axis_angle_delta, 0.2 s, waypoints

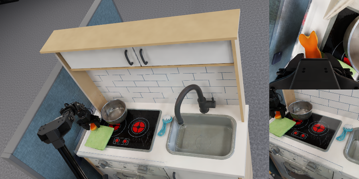R 297 216 27, 10 5 -99, 41 -91 0, 39. Camera -161 -508 906, 53 48 -70, 34 -88 -34

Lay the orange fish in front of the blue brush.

position: -0.2 -0.1 -0.2; rotation: -0.04 0.10 -0.99 0.1; gripper: 3.3
